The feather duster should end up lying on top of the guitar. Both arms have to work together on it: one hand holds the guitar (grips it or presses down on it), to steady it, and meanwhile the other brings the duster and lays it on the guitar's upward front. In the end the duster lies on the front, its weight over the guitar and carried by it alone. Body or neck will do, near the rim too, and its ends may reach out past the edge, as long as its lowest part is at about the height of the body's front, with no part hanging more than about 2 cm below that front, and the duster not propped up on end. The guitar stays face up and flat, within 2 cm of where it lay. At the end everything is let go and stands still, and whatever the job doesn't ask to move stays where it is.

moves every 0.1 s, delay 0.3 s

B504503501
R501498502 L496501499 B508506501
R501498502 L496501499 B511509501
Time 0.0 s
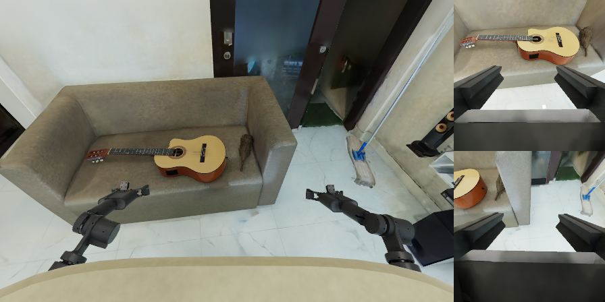C547 R601696370499568573600501500079e604639235 L397692375501565576600499500079e392639238 E500547

R500498501 L498501499 B514511501
B515512501
B515512501
B515512502
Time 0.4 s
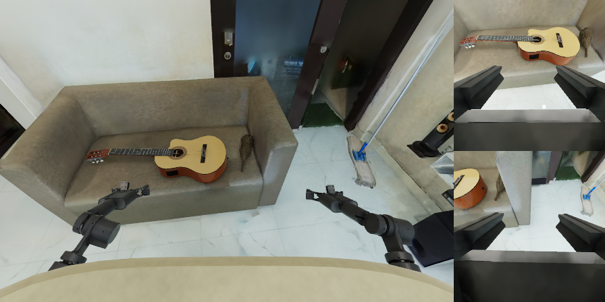C547 R601696370499568573600501500079e604639235 L398692375501565576600499500079e392639238 E500547

R501499501 B515512502
B515512502
B515512501
B515512501
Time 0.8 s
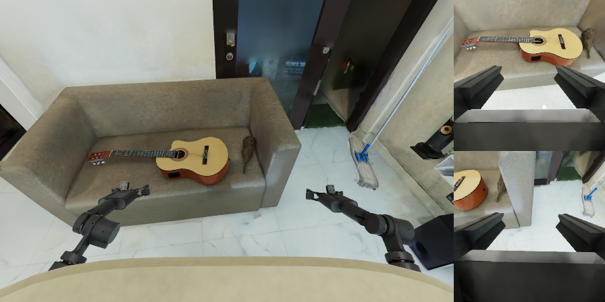C547 R601696370499568573600501500079e604639235 L397692375501565576600499500079e392639238 E500547

B515512501
B515512502
B515512502
B515512502
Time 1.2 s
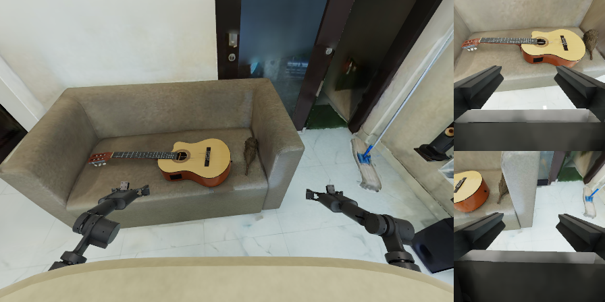C547 R601696370499568573600501500079e604639235 L397692375501565576600500500079e392639238 E500547

B515512502
B515512501
B515512501
B515512501
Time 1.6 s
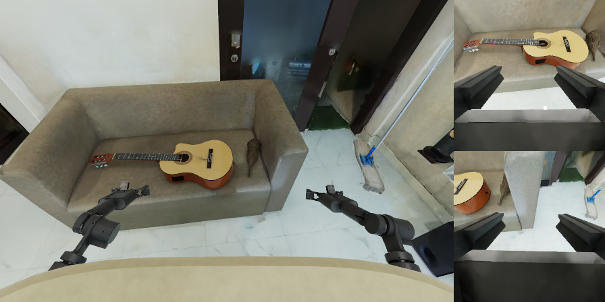C547 R601696370499568573600501500079e604639235 L397692375501565576600500500079e392639238 E500547

B515512502
B515512502
B515512502
B515512501
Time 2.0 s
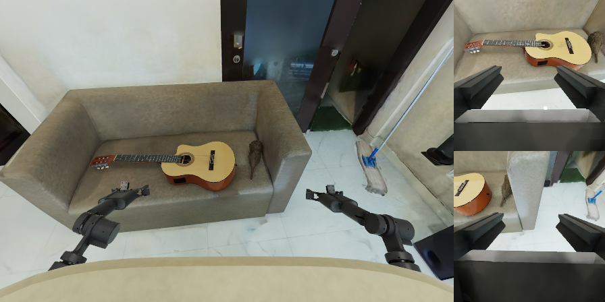C547 R601696370499568573600501500079e604639235 L397692375501565576600500500079e392639238 E500547

B515512501
B515513502
B515513502
B515512502
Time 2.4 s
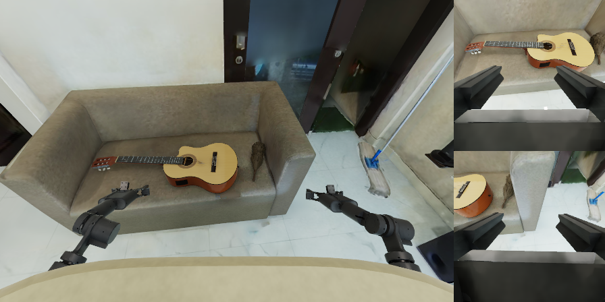C547 R601696370499568573600501500079e604639235 L397692375501565576600500500079e392639238 E500547

B515512501
B515512501
B514512502
B515512502
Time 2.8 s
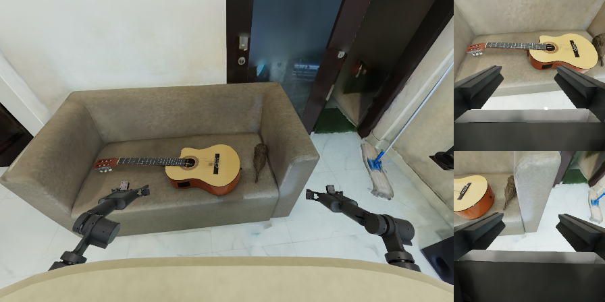C547 R601696370499568573600501500079e604639235 L397692375501565576600500500079e392639238 E500547

B515512502
B515512502
B515512501
B515512501
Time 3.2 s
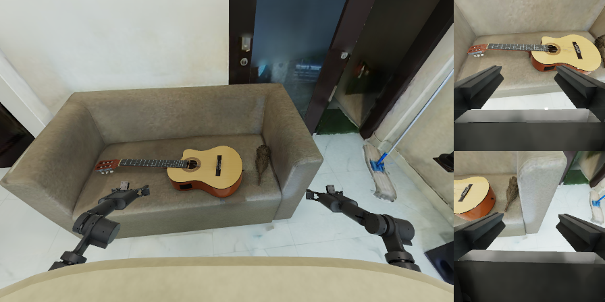C547 R601696370499568573600501500079e604639235 L397692375501565576600500500079e392639238 E500547

B515512501
B515512502
B515512502
B515512502
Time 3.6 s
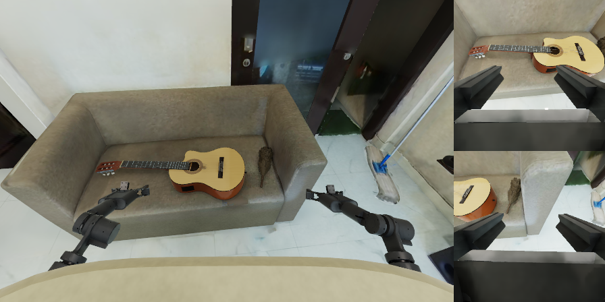C547 R601696370499568573600501500079e604639235 L397692375501565576600500500079e392639238 E500547

B515512501
B515512501
B515512502
B515512502
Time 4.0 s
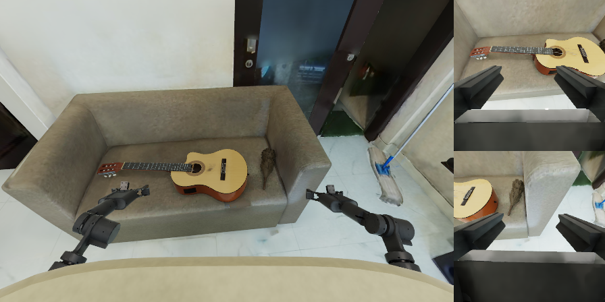C547 R601696370499568573600501500079e604639235 L397692375501565576600500500079e392639238 E500547

B515512502
B515512501
B515512501
B515512502
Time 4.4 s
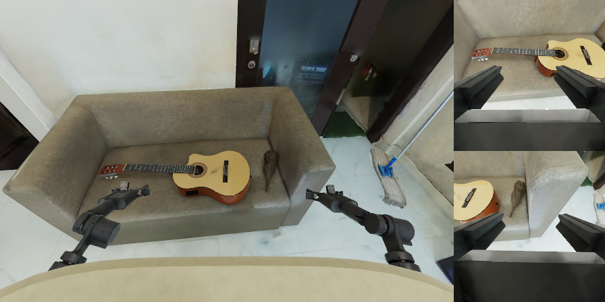C547 R601696370499568573600501500079e604639235 L397692375501565576600500500079e392639238 E500547

B515512502
B515512502
B514512501
B514512501
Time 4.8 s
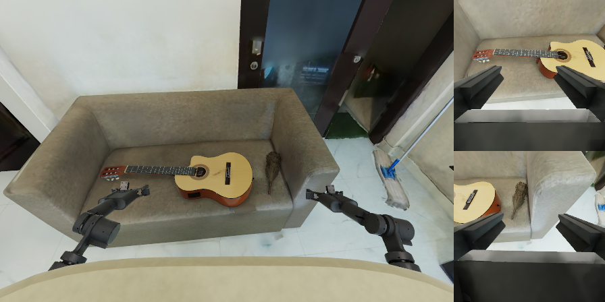C547 R601696370499568573600501500079e604639235 L397692375501565576600500500079e392639238 E500547

B515512501
B515512502
B515513502
B515513502
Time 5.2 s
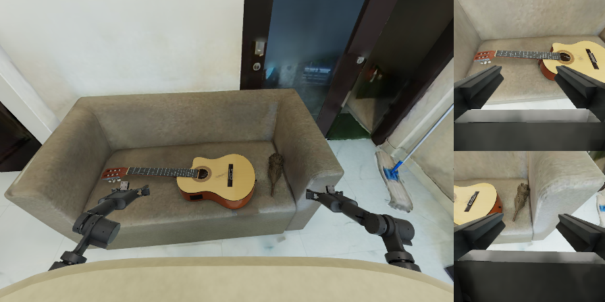C547 R601696370499568573600501500079e604639235 L397692375501565576600500500079e392639238 E500547

B515512502
B515512501
B515512501
B515512501
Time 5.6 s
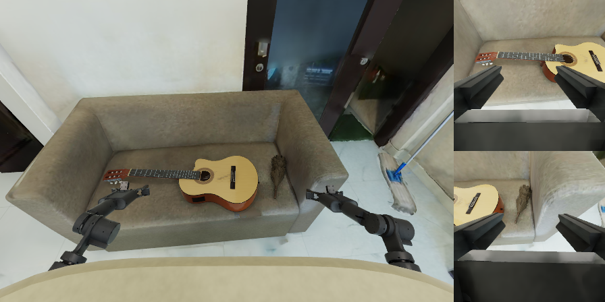C547 R601696370499568573600501500079e604639235 L397692375501565576600500500079e392639238 E500547

B515512502
B515512502
B515512502
B515512502
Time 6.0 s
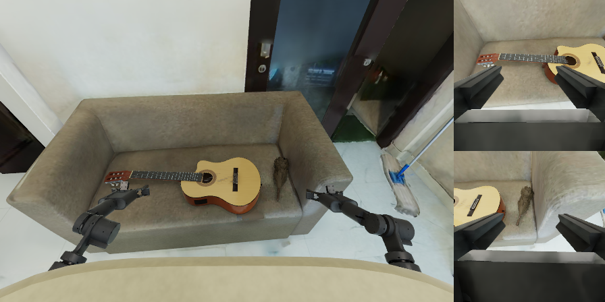C547 R601696370499568573600501500079e604639235 L397692375501565576600500500079e392639238 E500547

B515512501
B515512501
B515512501
B515512502
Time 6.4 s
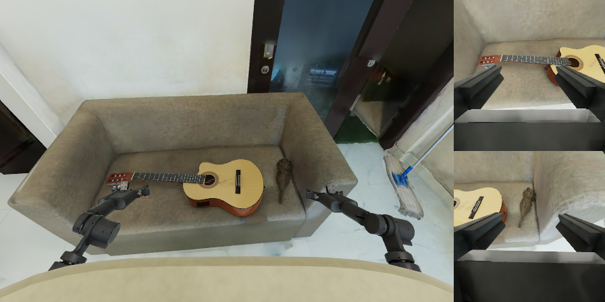C547 R601696370499568573600501500079e604639235 L397692375501565576600500500079e392639238 E500547

B515512502
B515512502
B515512502
B515512501
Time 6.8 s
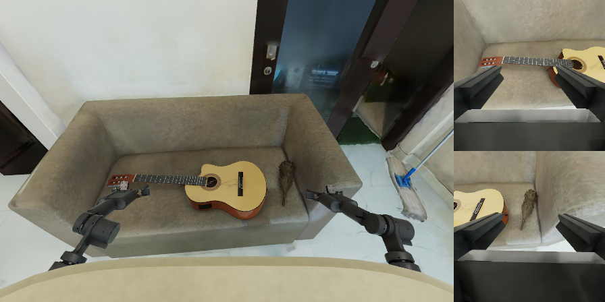C547 R601696370499568573600501500079e604639235 L397692375501565576600500500079e392639238 E500547

B515512501
B515512501
B515512502
B515512502
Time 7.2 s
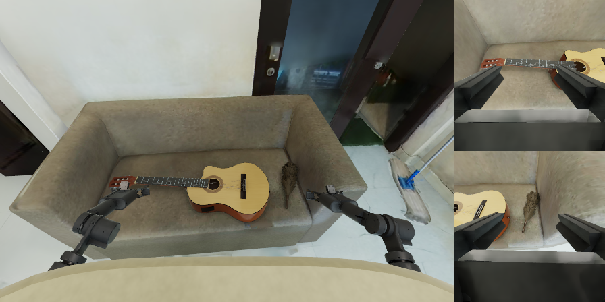C547 R601696370499568573600501500079e604639235 L397692375501565576600500500079e392639238 E500547

B515512502
B516511501
B516509501
B517507500
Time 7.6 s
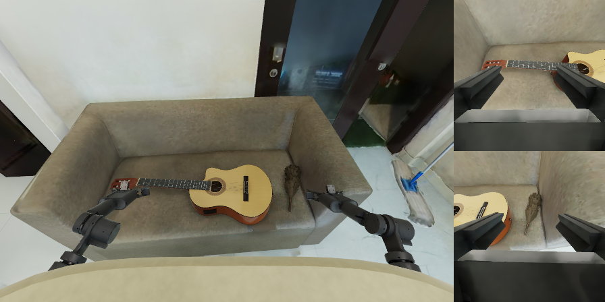C547 R601696370499568573600501500079e604639235 L397692375501565576600500500079e392639238 E500547

B518506500
B518505500
B518505500
B518505500
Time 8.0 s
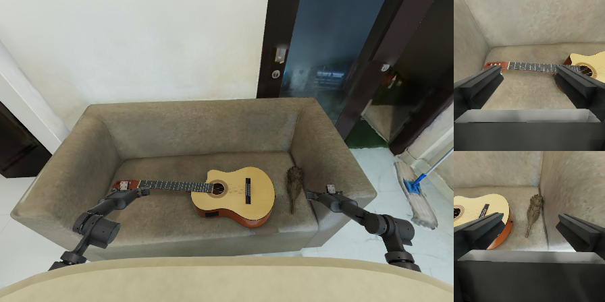C547 R601696370499568573600501500079e604639235 L397692375501565576600500500079e392639238 E500547

B518505500
B518505500
B518505500
B518506500
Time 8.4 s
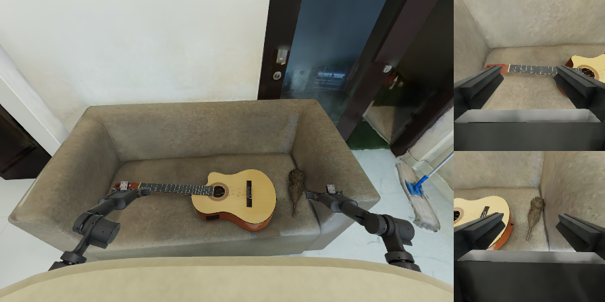C547 R601696370499568573600501500079e604639235 L397692375501565576600500500079e392639238 E500547

B518506500
B518506500
B519505500
B519505500
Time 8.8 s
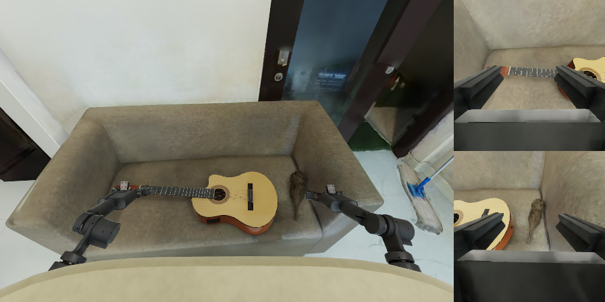C547 R601696370499568573600501500079e604639235 L397692375501565576600500500079e392639238 E500547

B519505500
B518505500
B518505500
B518506500
